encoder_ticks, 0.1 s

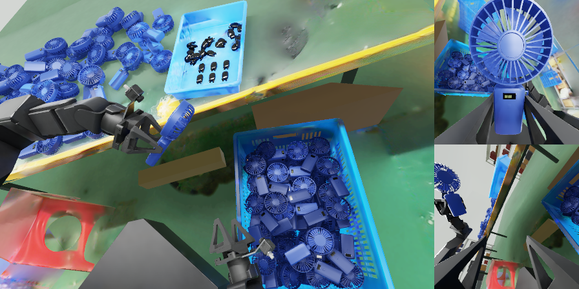R joints -3 26 -5 -92 -101 13 57, 427 -242 -54, 60 80 -4, 31 -27 -91, 71. L joints 81 -26 -77 93 117 14 -38, 495 -64 145, 18 -86 -48, -66 -47 58, 47. Camera 454 -407 561, 21 46 -86, 56 -78 -28
2016,2345,1990,1004,901,2197,2694,71,2974,1748,1177,3102,3379,2207,1611,47

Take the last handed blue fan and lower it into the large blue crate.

1986,2265,1995,1006,820,2268,2718,72,2911,1790,1245,3101,3346,2211,1621,4
